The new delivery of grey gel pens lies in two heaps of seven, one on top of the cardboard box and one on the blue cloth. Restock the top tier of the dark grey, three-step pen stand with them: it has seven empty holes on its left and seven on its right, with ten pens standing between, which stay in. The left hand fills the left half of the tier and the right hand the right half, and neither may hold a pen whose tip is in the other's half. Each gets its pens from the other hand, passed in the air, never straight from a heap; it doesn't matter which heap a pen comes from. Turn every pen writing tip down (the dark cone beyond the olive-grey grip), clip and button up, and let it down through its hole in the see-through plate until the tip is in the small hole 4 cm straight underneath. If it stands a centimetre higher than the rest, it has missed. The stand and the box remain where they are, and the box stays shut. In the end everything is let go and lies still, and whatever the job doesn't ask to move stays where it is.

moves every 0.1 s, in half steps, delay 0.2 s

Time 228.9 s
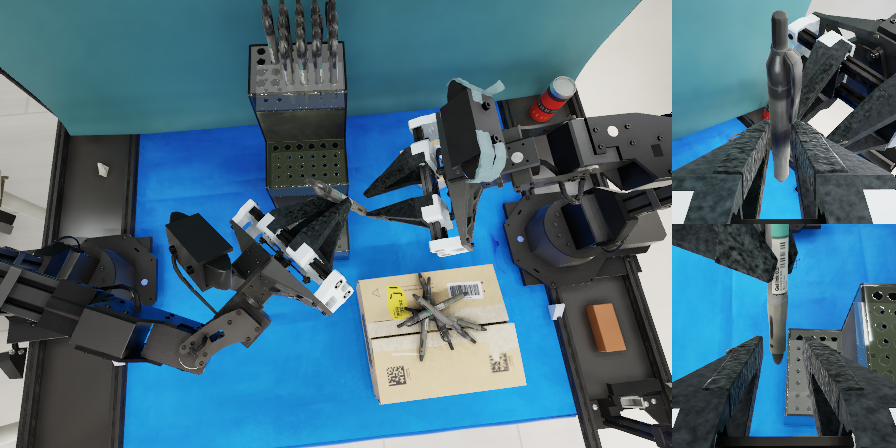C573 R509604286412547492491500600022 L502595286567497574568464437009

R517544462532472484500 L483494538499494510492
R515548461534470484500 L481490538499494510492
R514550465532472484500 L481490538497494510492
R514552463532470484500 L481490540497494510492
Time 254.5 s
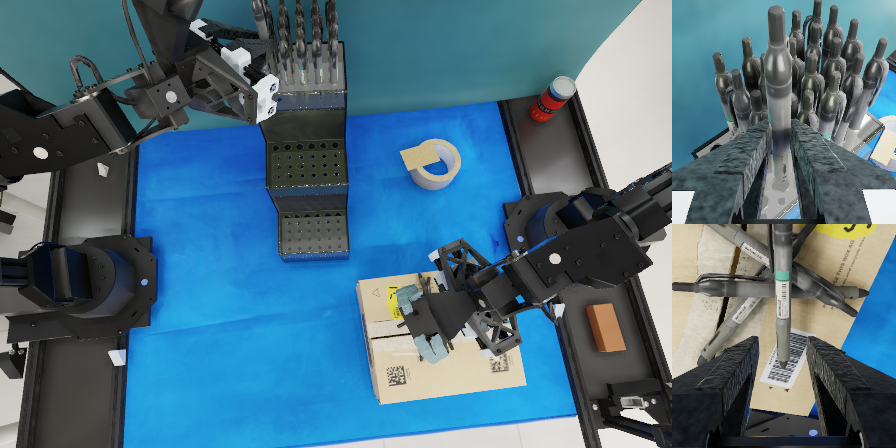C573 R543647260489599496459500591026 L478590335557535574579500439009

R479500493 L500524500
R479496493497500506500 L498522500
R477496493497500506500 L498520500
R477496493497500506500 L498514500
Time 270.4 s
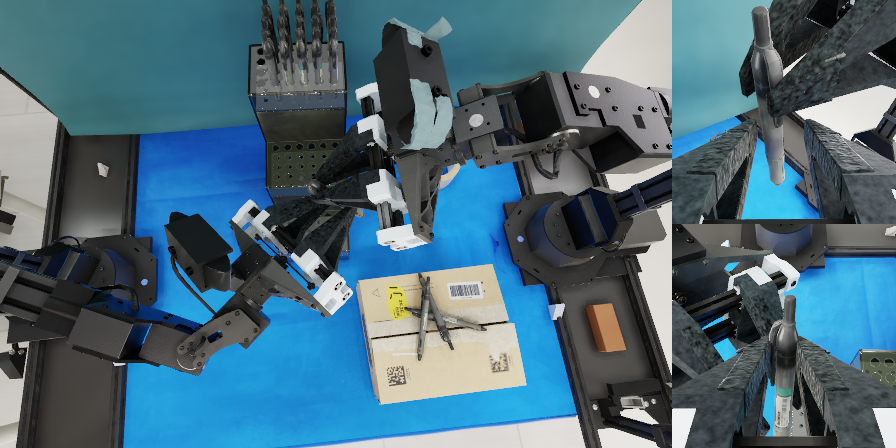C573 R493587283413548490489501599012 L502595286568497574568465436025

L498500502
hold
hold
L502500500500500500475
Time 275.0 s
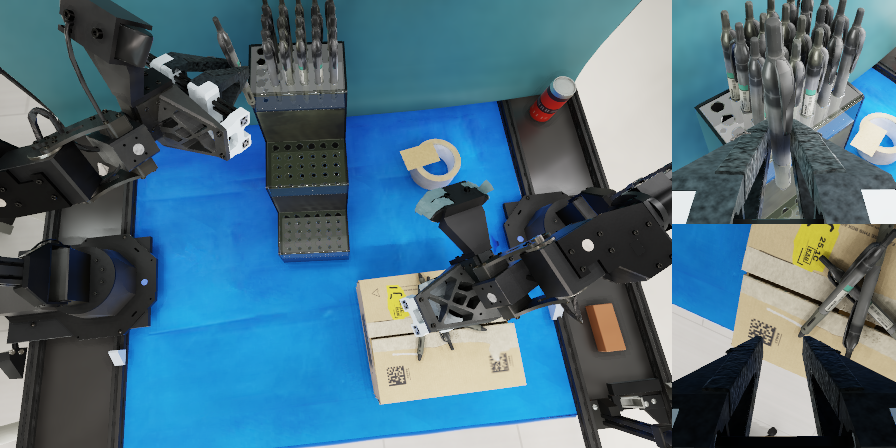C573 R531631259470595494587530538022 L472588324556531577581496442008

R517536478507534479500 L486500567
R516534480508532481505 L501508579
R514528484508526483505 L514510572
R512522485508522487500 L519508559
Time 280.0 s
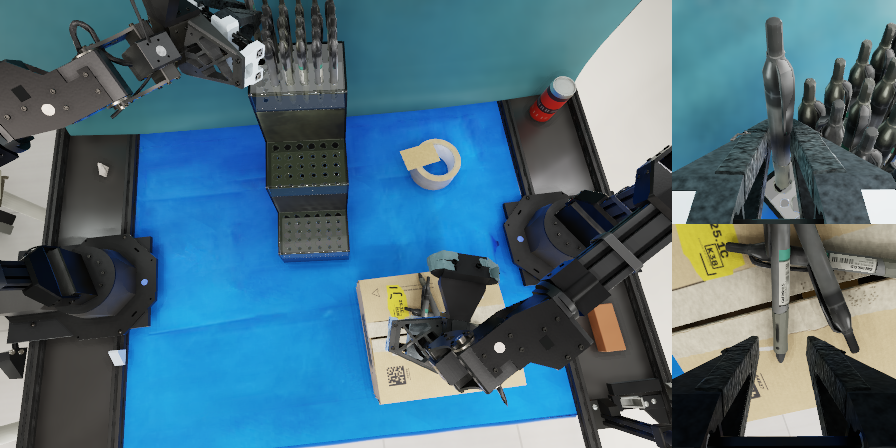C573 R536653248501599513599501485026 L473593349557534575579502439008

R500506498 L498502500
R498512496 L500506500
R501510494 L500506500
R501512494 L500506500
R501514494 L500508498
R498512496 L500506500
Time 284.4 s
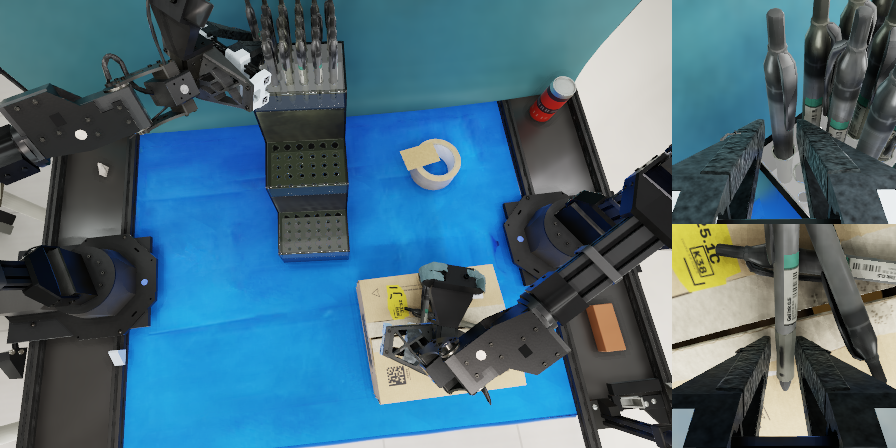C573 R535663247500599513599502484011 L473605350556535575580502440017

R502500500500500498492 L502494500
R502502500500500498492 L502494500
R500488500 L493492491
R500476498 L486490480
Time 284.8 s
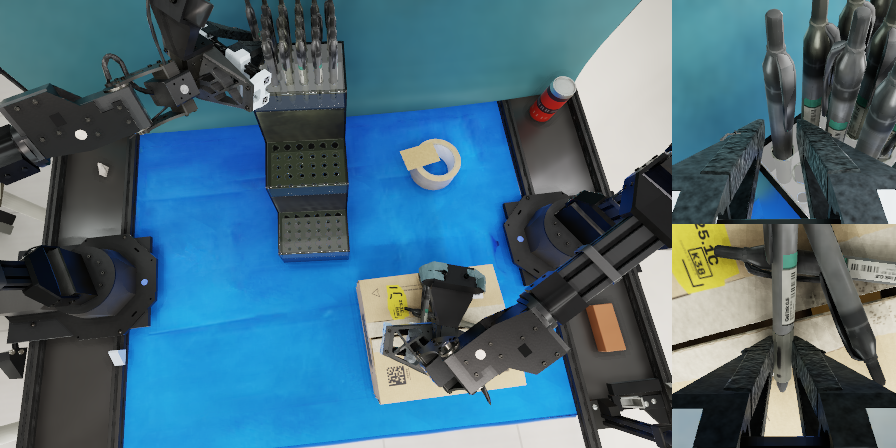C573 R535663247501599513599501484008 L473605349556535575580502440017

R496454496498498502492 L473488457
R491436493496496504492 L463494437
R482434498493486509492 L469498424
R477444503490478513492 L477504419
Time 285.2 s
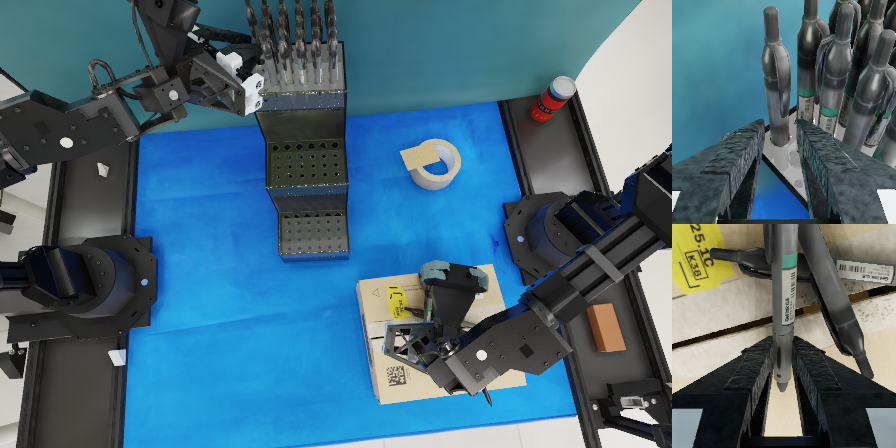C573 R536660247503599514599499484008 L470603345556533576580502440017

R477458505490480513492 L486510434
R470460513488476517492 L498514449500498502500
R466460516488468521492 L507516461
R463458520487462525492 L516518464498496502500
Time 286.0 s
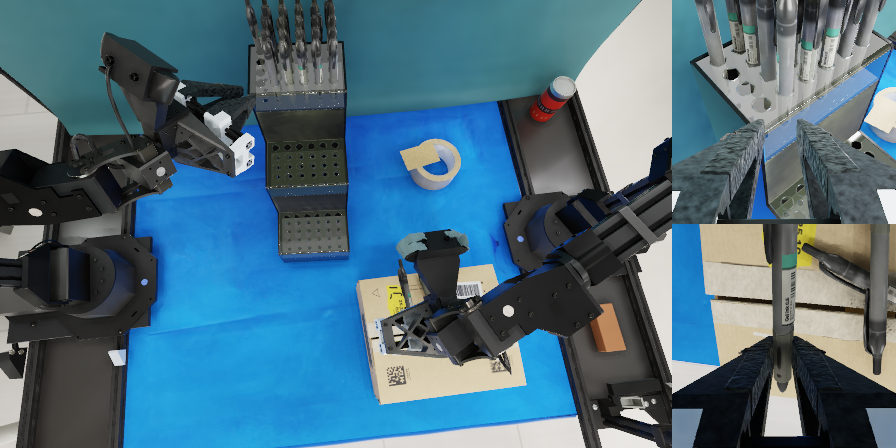C573 R529647252485599502597514519008 L471603325557533575580498441017

R473460527499464528492 L525502473502496496500
R475460527501464528492 L526500471502498496500
R474458529501464528492 L526498469505498495500
R476460529505464529492 L524496469505496493500
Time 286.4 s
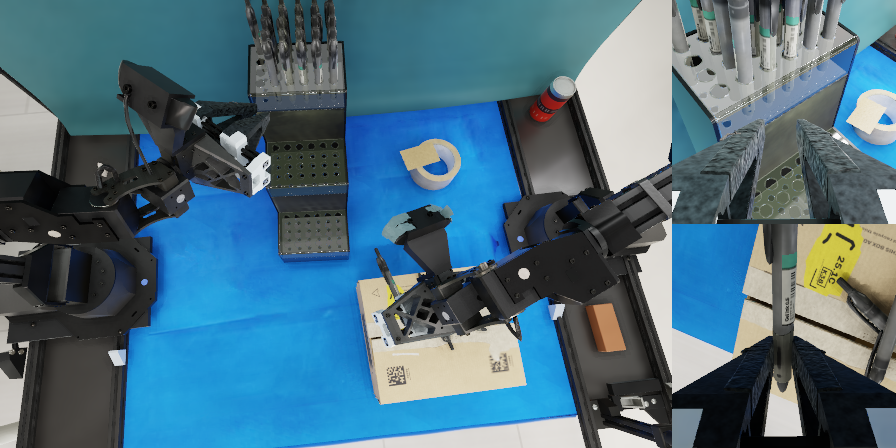C573 R524642257472596496587527542008 L475604319557531576581495442017

R476460529507466529492 L524496469505496493500
R479456528508466531492 L522496468503498492505
R478456530508466531492 L522496468505498493505
R480456532512468532492 L520494468505498493500
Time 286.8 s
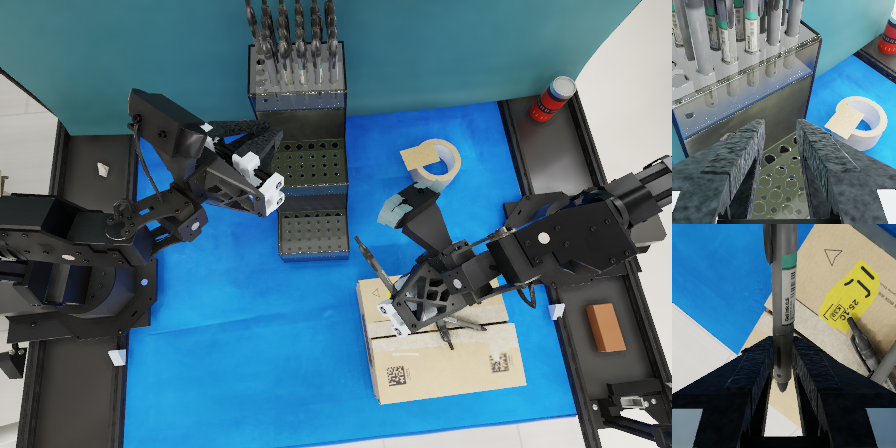C573 R521635262459591491570538561008 L480603313558528577581491442017

R480454532512470532492 L520494466505498491500
R482456530516470532492 L518492466505498491500
R484454532516470532492 L518492466505498491500
R486456531519470530492 L516490468505500491500
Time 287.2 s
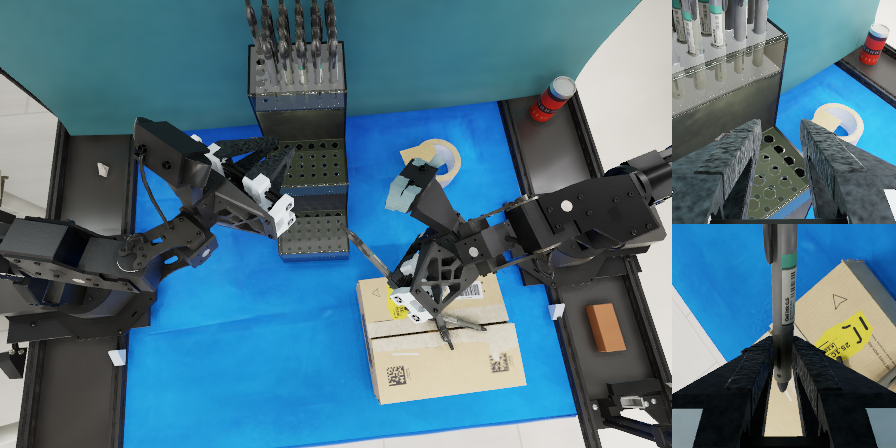C573 R518629268446583489549542577008 L483603306559523577580487442021

R486454531521472531492 L514490467505500489500
R488454531522476533492 L514490465505500489500
R490454531522476533492 L515490461505500489500
R492454531525476531492 L512490463505500489500
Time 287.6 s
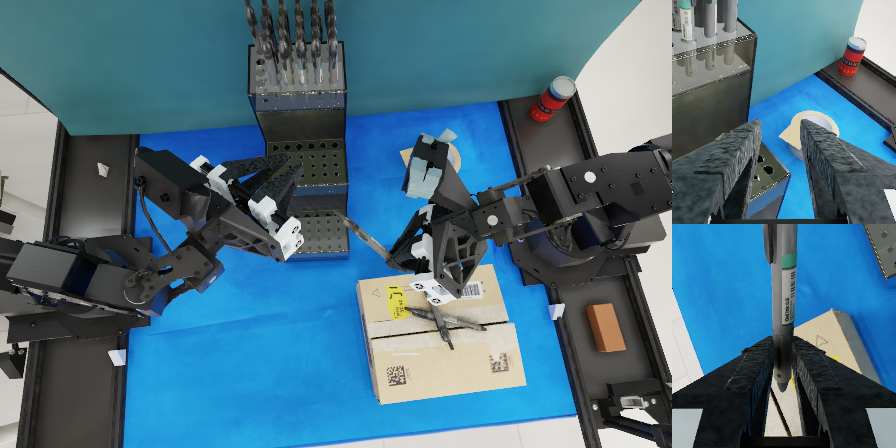C573 R517621273434575488526538589008 L486601300561518577579482441021

R492454533525478531492 L510486465506500487500
R494454532527480529492 L510488465506500487505
R497454530529480530492 L510490463505500489505
R497454528529482530492 L508488463505500489500
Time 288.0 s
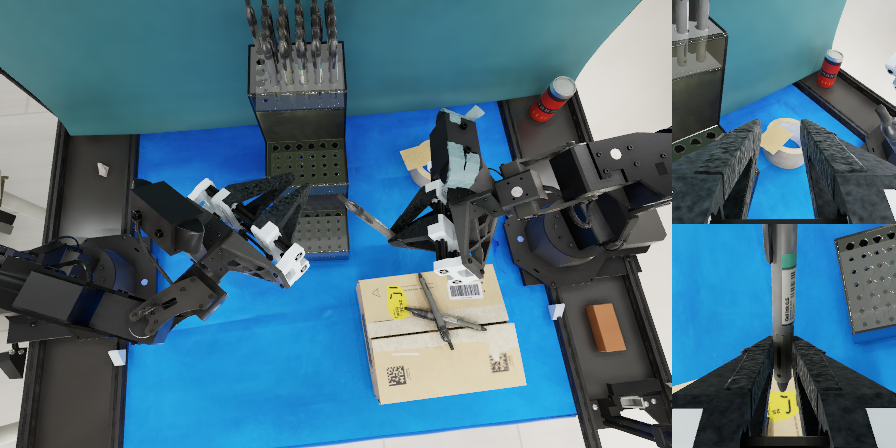C573 R517614279424564489506525597008 L489600293564512576576476440022

R498456530529484530492 L506486462504502486500
R477462522522488523492 L506488462504502486500
R458470511516492518492 L507486461504502486500
R433478502507496511492 L504488462504502486500
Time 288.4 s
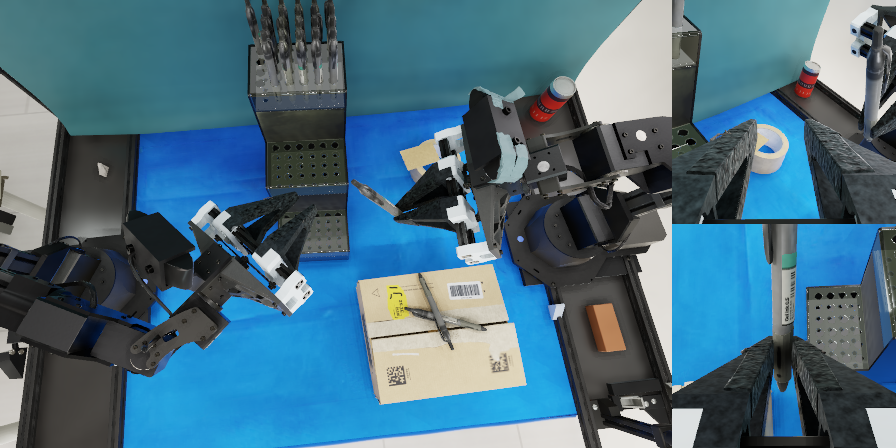C573 R518608284417554490494509599008 L490598286565507575574472439025

R420474495503498508492 L504486462504502484500
R440478495499500506492 L503492478505500491500
R458482495 L513492495505500495500
R468478496499500506492 L521492511503500494500
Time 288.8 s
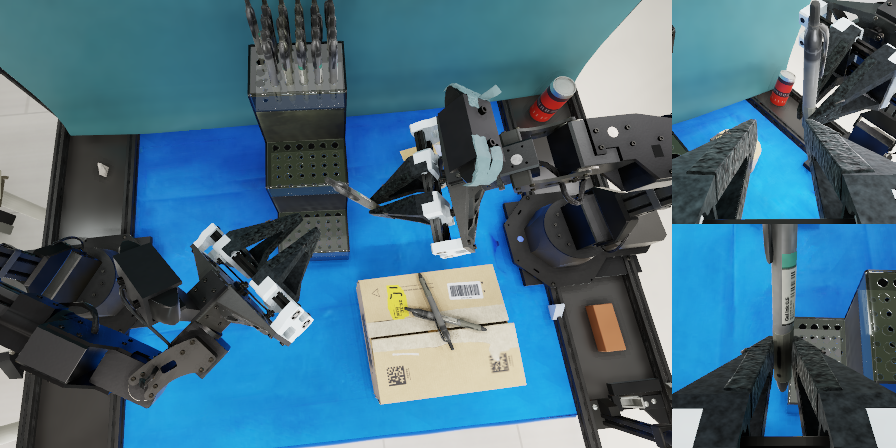C573 R510606286414550491490500600008 L492596279568501574569465437025

R474482497499500506492 L527492527503498494500
R482486498 L526496537
R486484498499500506492 L522496537
R488484499499500506492 L518496532
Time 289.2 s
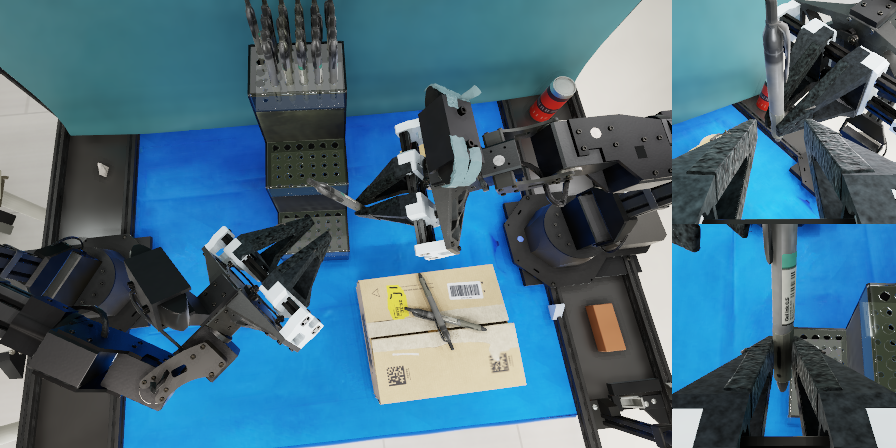C573 R505605285414551491490501600008 L495596279569498572567464435025

R488486497 L515496526
R488484497499500506492 L508498521
R490488497 L506496521
R494492497 L508496521
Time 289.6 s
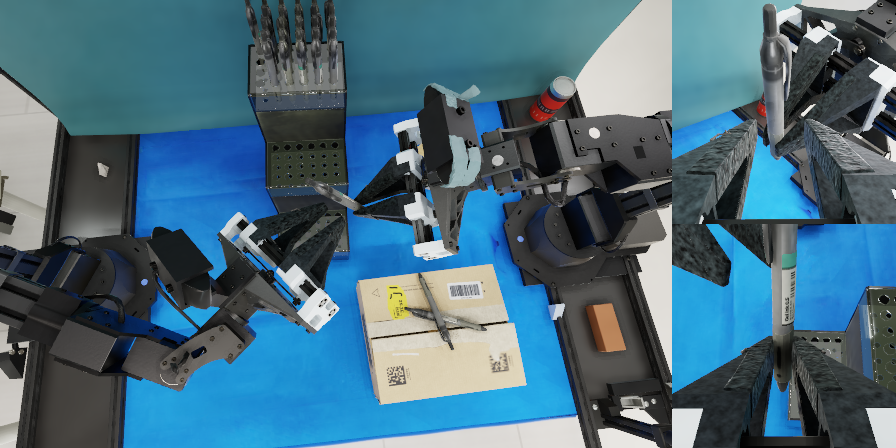C573 R505605285414550491490500600008 L499596282569498572567464435025

R496496498 L509496523
L509496523
L506496521
L502496516
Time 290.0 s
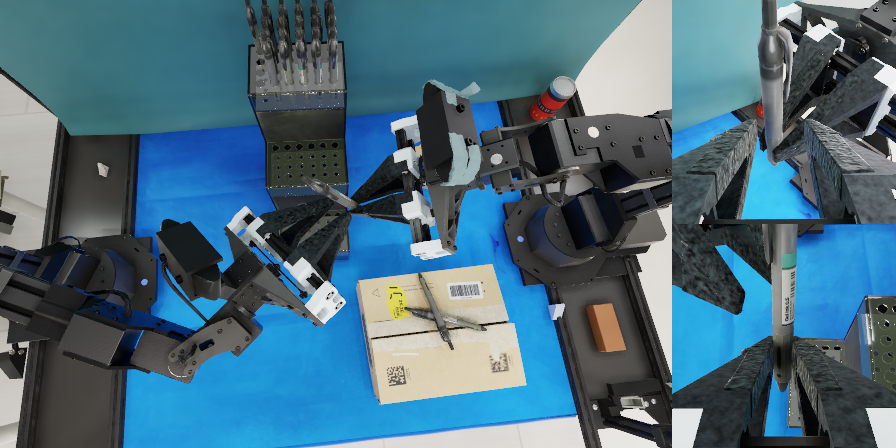C573 R504603285413548491490500600008 L501595284569498572567464435025

L498496514
L499494512
L499498512
L497496512
L499498510
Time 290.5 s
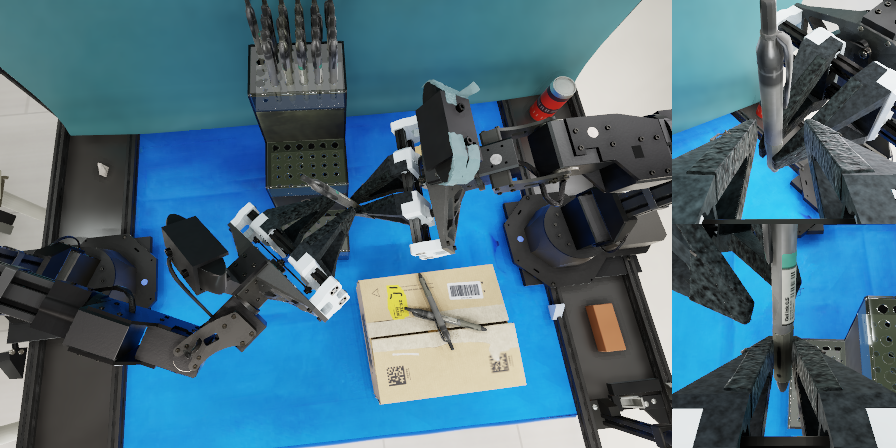C573 R504603285413548491490500600008 L501595285569498572567464435025

L497496508
hold
hold
hold
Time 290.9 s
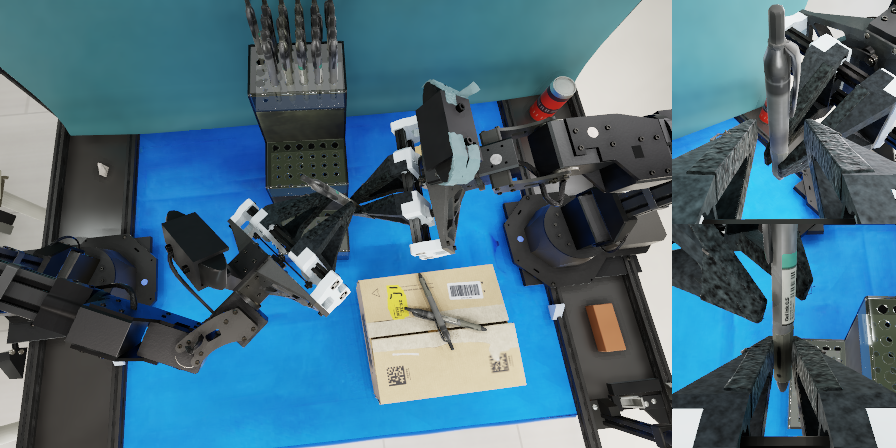C573 R504603285413548491490500600008 L501595286568497573568464436025

hold
L500502500500500502474
L500500498500500500474
L500498498500500500487
L502500498500500500492
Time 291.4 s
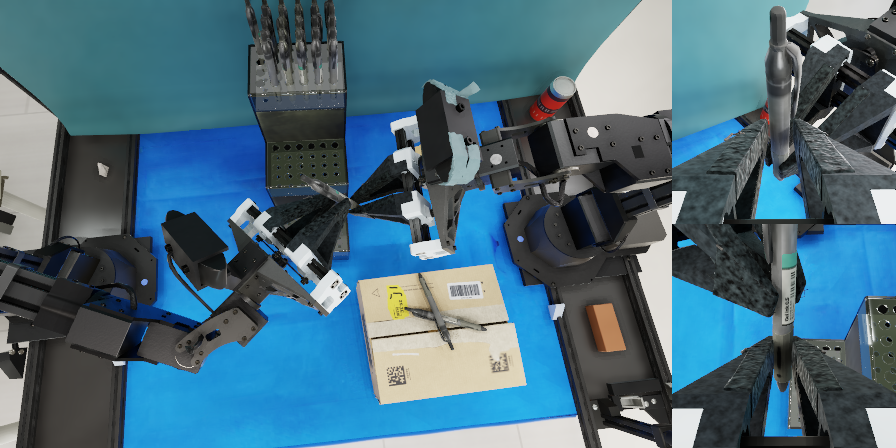C573 R504603285413548491490500600008 L501595286568497573568464436013

L500502498500500500492
L500500498500500500492
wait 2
R502500500500500500515
R502498500500500500515
R500500500500500500511
hold
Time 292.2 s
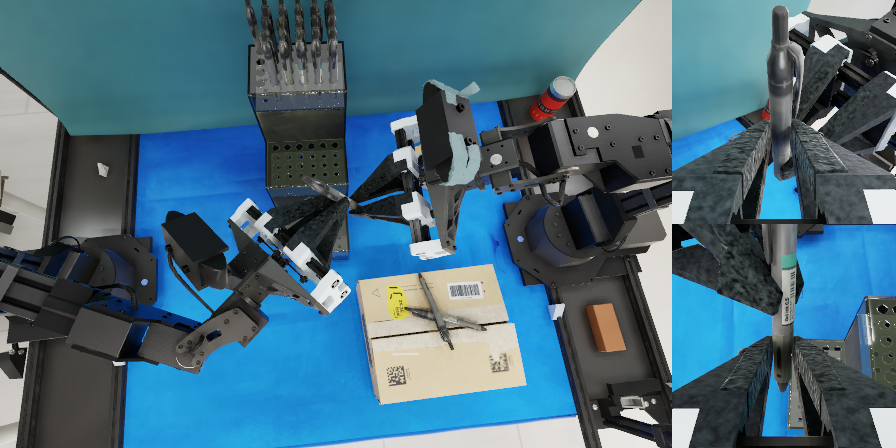C573 R504603285413548492490500600010 L501595286567497574568464436009

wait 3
R514492502
R528484503
R542484501504496496500 L497502508500500504492
R551496498509490491500 L494500515499498506492
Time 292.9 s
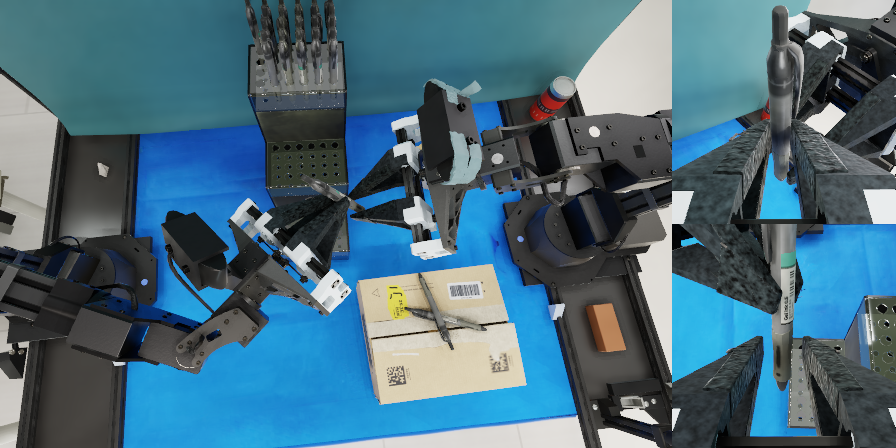C573 R504602285413548492491500600021 L501595286567497574568464436009

R539522491518482486500 L486500535499494512492
R524550483525478479500 L476496550498490514492
R516566482529474475500 L471494559496490516492
R515572476529472473500 L469494561496490518492
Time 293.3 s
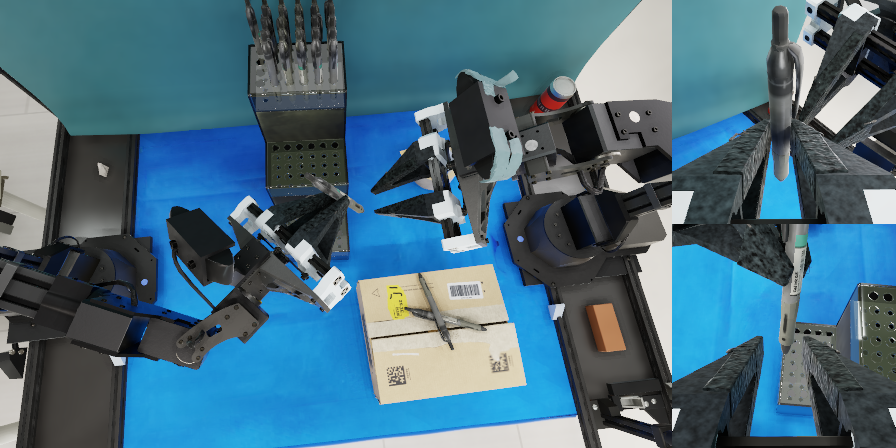C573 R511601285415552490485493599021 L501596288567500574570467437009

R517574476527470473500 L469494559496492518492
R519574476525468473500 L467494557494492515492
R521572476525468473500 L465494554494492515492
R523572473523466473500 L465494554494494515492
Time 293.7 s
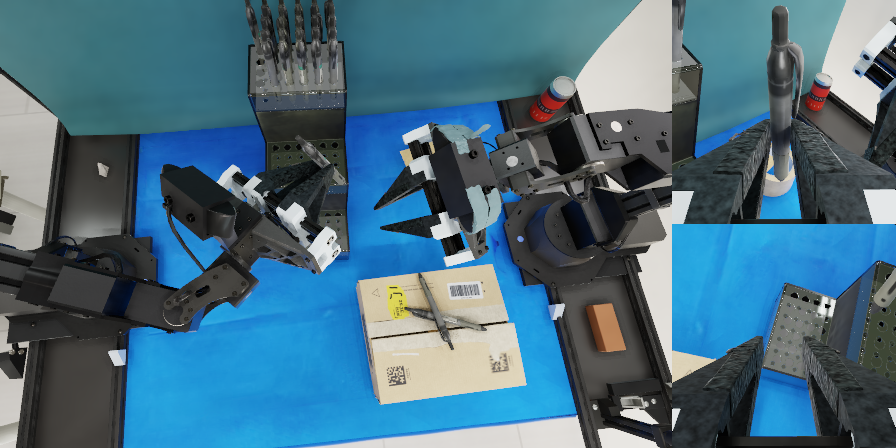C573 R513610283424564488467478592021 L496596298562509578577475441009

R525568473521464472500 L464494552494496515492
R527566475521464474500 L460490552494496515492
R529564475519464474500 L460492548494496515492
R529560473519464476500 L460494548494496515492
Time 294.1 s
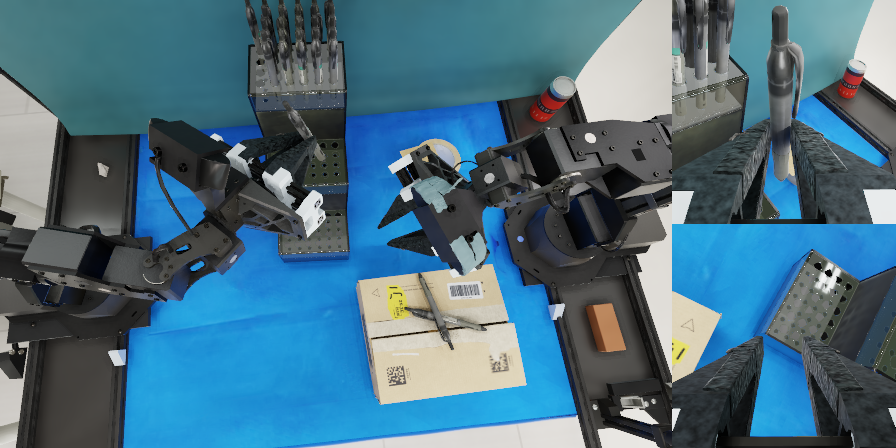C573 R516619280436575485447471579021 L491595306559517579581481444009

R533560476517462476500 L458492547494498513492
R535558474515460476500 L458488545494500513492
R535554474513460475500 L457488543494502513492
R537556474513460475500 L455488541495502511492
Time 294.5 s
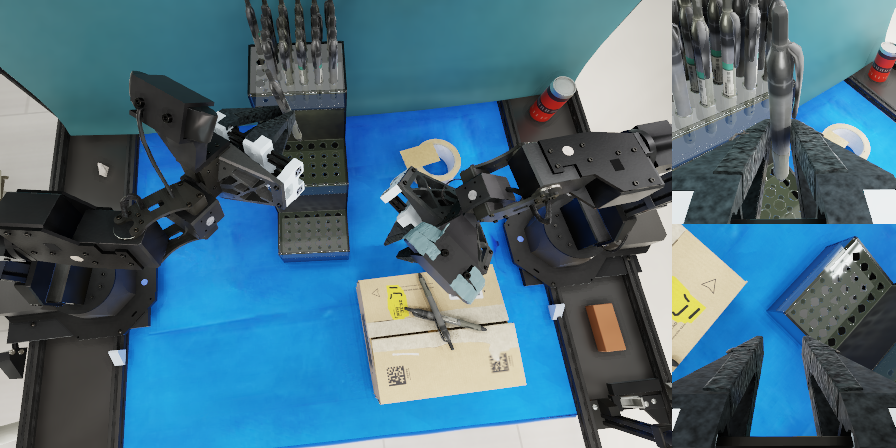C573 R520627276449584482428469561021 L484594314555525579583489446009

R539552474511460475500 L455482537497504510492
R541550475511458475500 L456484535497504510492
R543548477509458477500 L456484533497506508492
R541544475507458479500 L454482529497506508492
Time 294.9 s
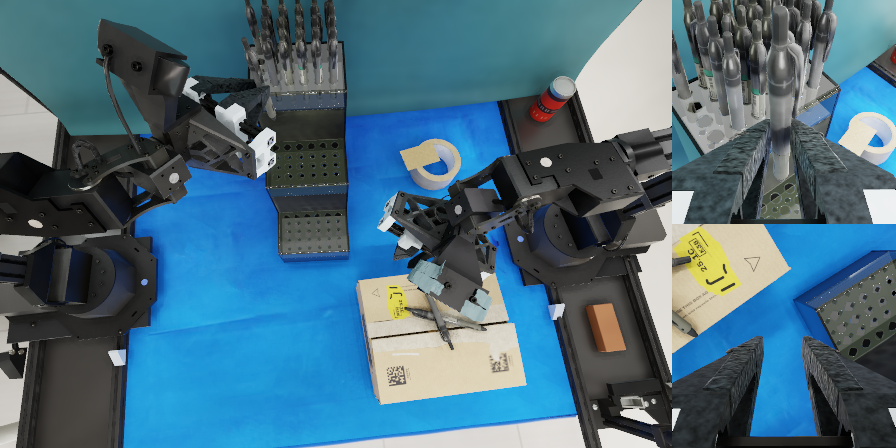C573 R524634273463591479412473539021 L477591321555531578583495444009

R545544477505458476505 L458482535499506506492
R547542475505456476505 L463484542500506504492
R545538479503458476500 L482492554
R543534479500462480500 L495500560
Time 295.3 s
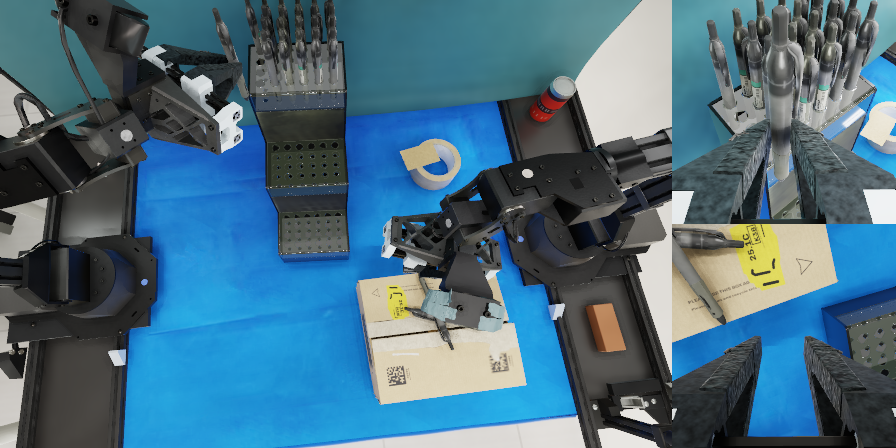C573 R530639271478595477403481515024 L469588326556535575581499441009

R536528482500470484500 L506504553
R534524484500472484500 L515506542
R534524484500474484500 L520508533
R530522485498478486500 L519508526
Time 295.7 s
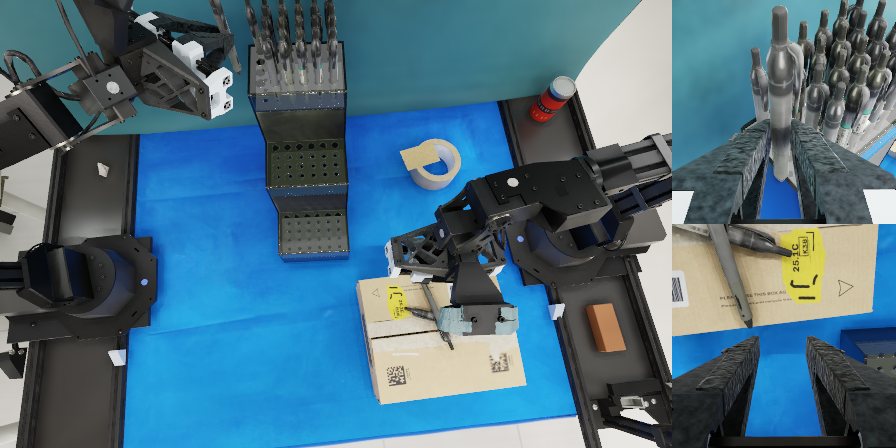C573 R534642269489596476401488496026 L467587335556535575580500440009

R528518487497482488500 L518508522
R525518489499484488500 L514506520
R521516490499488490500 L508504515
R523514491499488490500 L509502513
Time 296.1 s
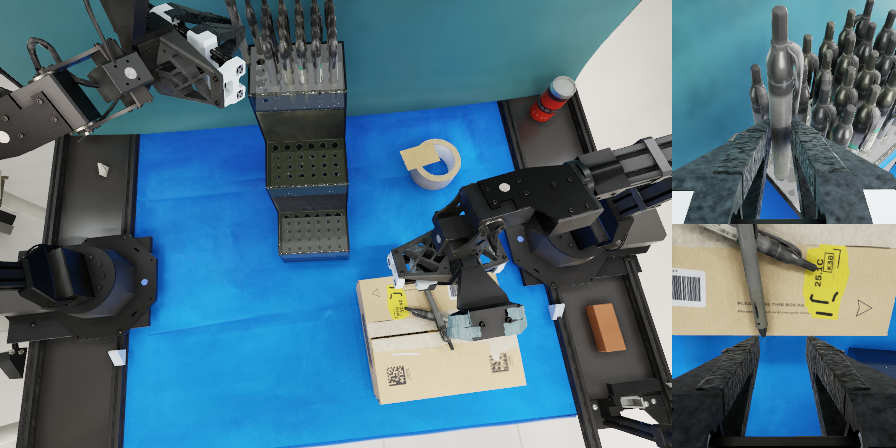C573 R537644267497597475402493483026 L470589339556535575580499440009

R523514491499486490500 L512504516
R525514491499486490500 L512504518
R523514489497486490500 L508504517
R519512490499490492500 L505502513
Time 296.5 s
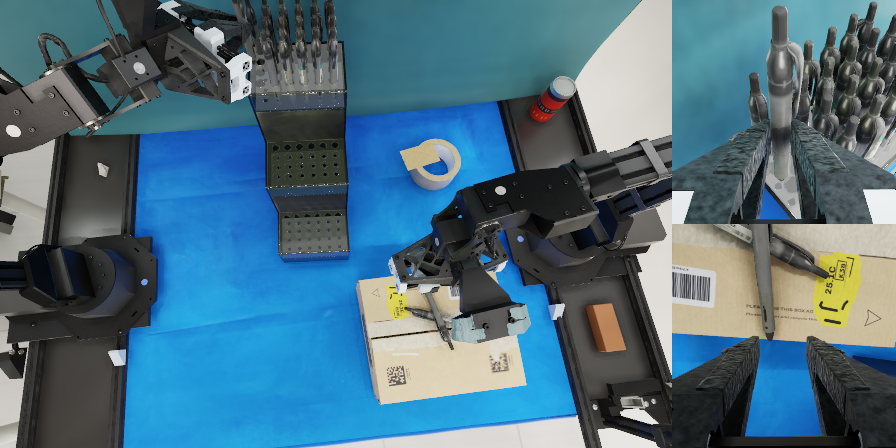C573 R538645267501597475403495478026 L471590341556535575580499440009

R517510492499494492500 L503498508
R515510494499496494500 L504500504
R515510494499496494500 L503500506
R515510494499496494500 L502498504
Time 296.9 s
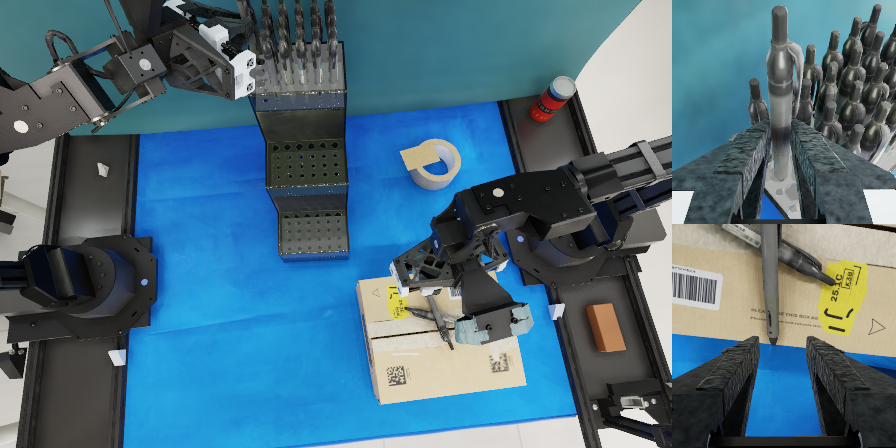C573 R539646266503597475403496475026 L472590342556535575580499440009

R513508493498496496500 L502498504
R510506497
R506506501
R502502500
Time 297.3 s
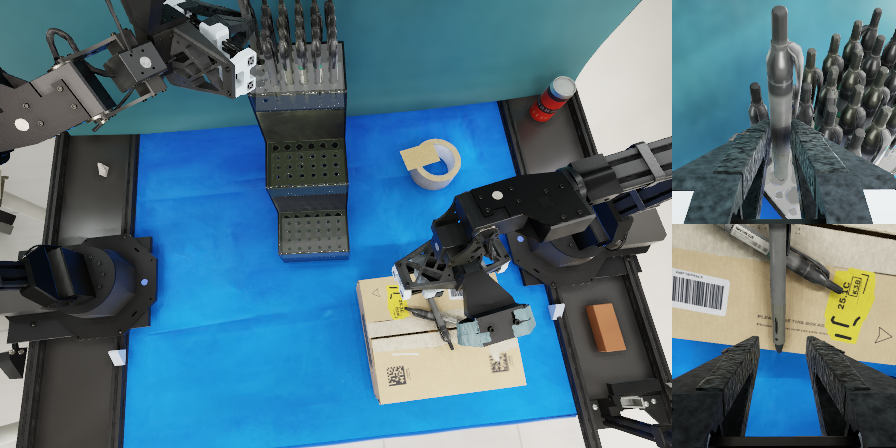C573 R540647266505596474404498473026 L472590343557535575580499440009

hold
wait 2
R500504502 L500502502502502500492
R500510504 L502506504504502502492
R500512504 L500508504
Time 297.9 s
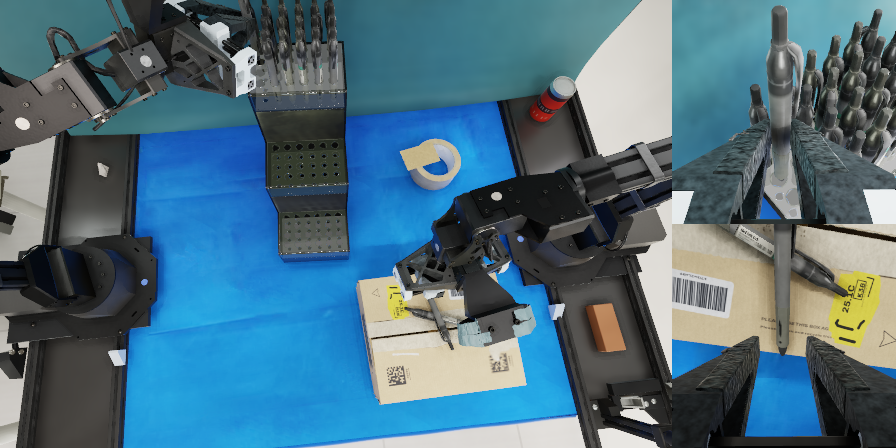C573 R541647265506596474404498473026 L472590343557535575580499440009

R497514506 L498514502
R497516506 L500524500
R497516506 L498526500
R497516508 L498526502
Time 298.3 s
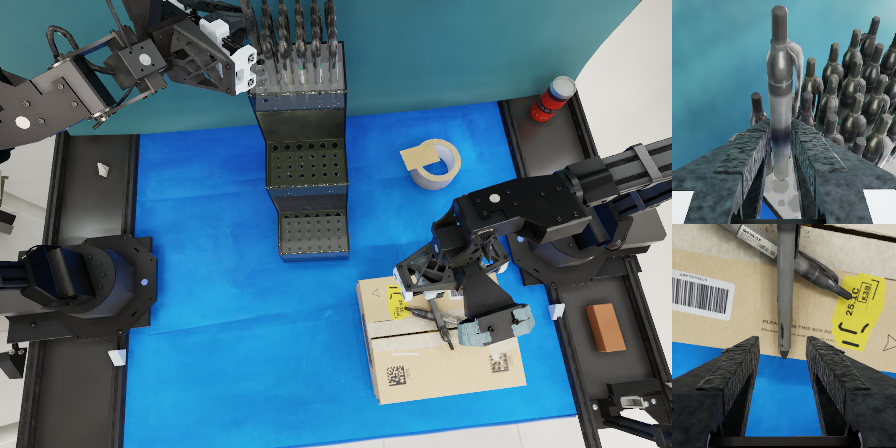C573 R541649265506596474404498472026 L473589343557533575579500439009

R495514509 L498528502
R497514510502504498500 L498526500
R495514509 L496520500
R495518511 L498518500
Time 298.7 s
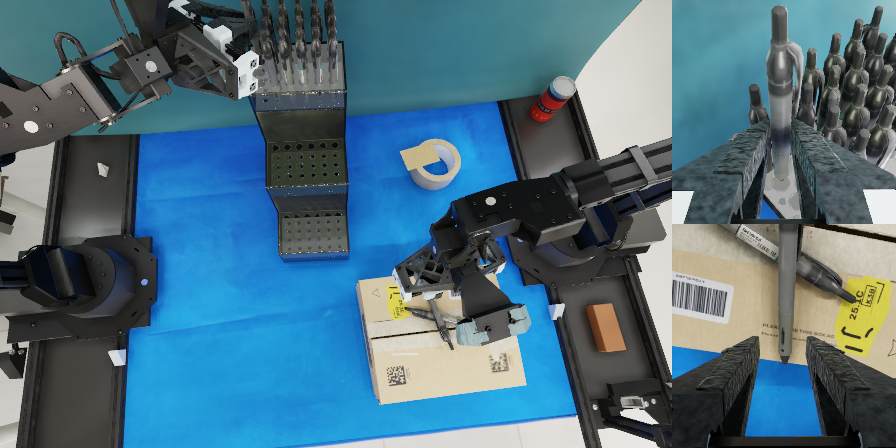C573 R541651266506596474404498471026 L473591344558533575579501439009

R495514509 L498514500
R497508510 L498514498
R497504508 L496514500
R495504509 L498512500
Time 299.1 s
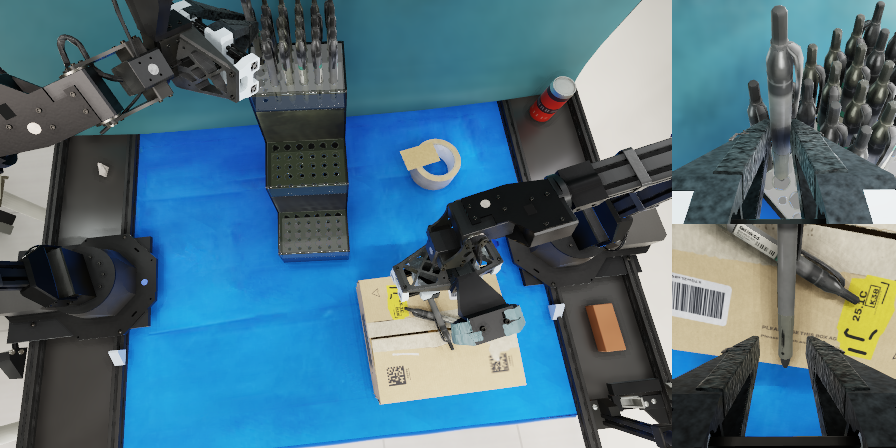C573 R541653266506596475404499472026 L473592344557533575579501439009

R497504510 L498504500
R497502508 L498502500
R497502506
R500502504
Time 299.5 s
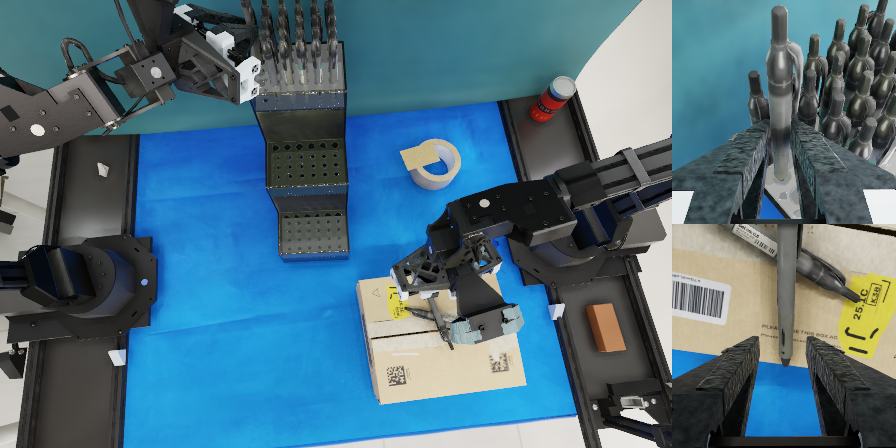C573 R541654266506597475404499472026 L472593344557534575579501439009

hold
hold
hold
hold
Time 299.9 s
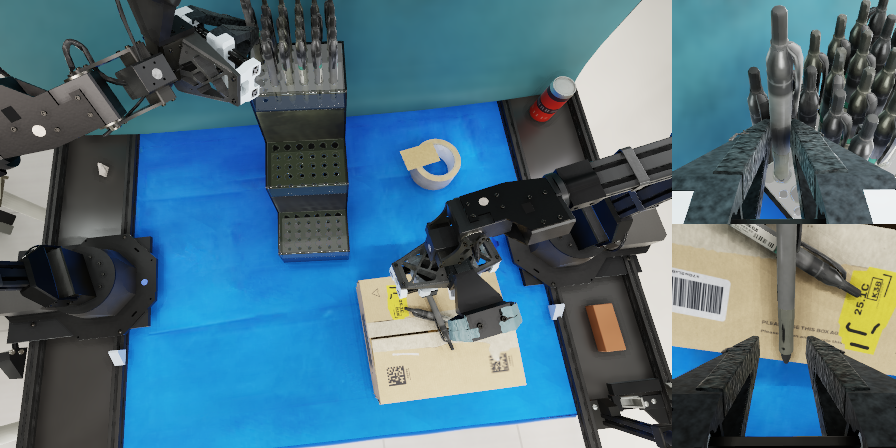C573 R540654267506597475404499473026 L472594344557534575579501439009

R500506500
R498510504500498502500 L500500500
R496510504
R498512504 L500504500
R498514504 L500508500
R498514504 L500508498
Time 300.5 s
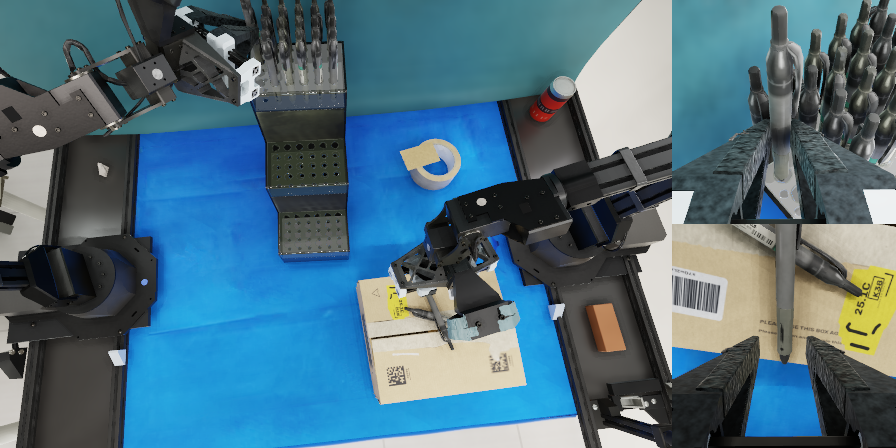C573 R540655267506597475404498472026 L472594344557534575579501439009

R498512504 L500508498
R498514504 L500514498
R498512504 L500512498
R500512502 L500512498
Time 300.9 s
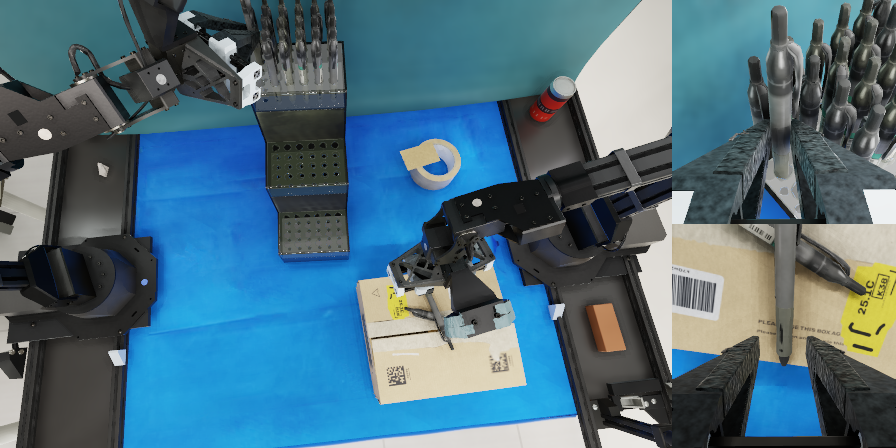C573 R540658268505597475404498472026 L472596344557534575580501439009

R500512498 L500512498
R500510498 L500512498
R502510496 L500510498
R503510494 L500512498
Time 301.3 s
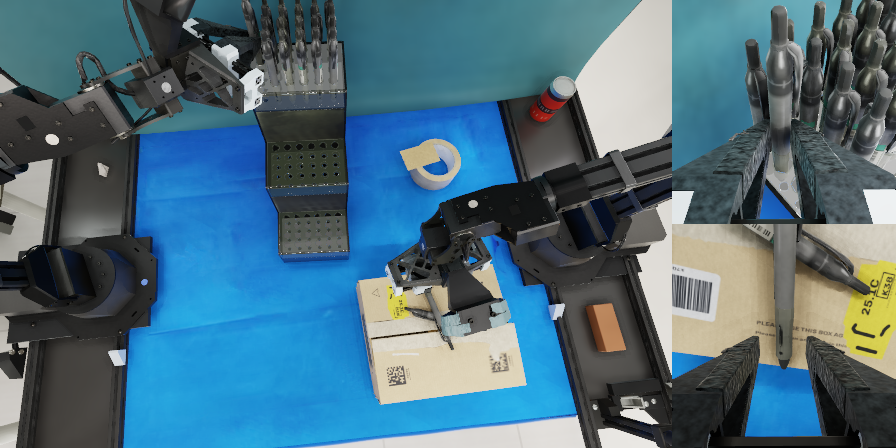C573 R539660269505597475404498472026 L472599344557534575580501439009

R503508492 L500510498
R501510492 L500512498500500498492
R501512492 L500510498
R499512492 L500512498
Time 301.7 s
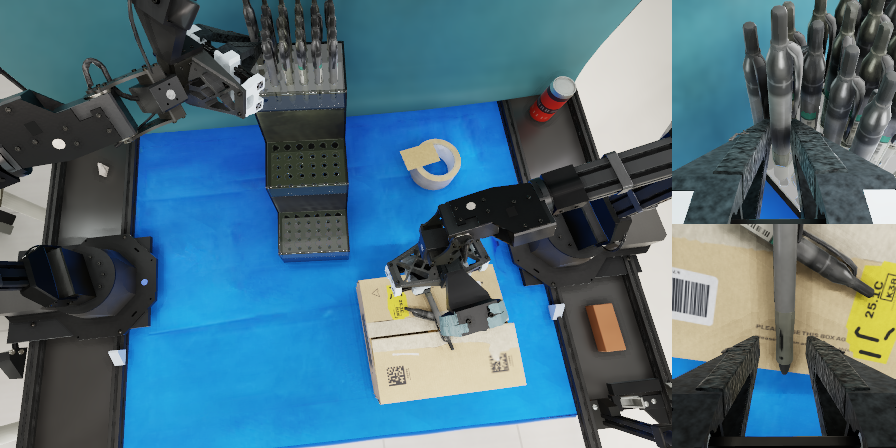C573 R539662269505597475404498473026 L472601344557534575580501440009

R501508492 L500512498
R503502490 L500512498
R503500492 L502512496
R503500492 L500508498
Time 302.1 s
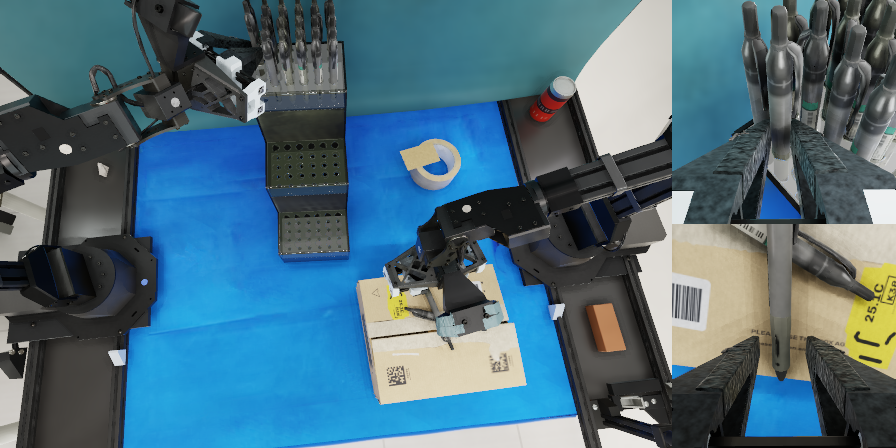C573 R539663269505597475404498473026 L472603344557534575580500440009

R503500492
R503498492
R501500494
R503500494
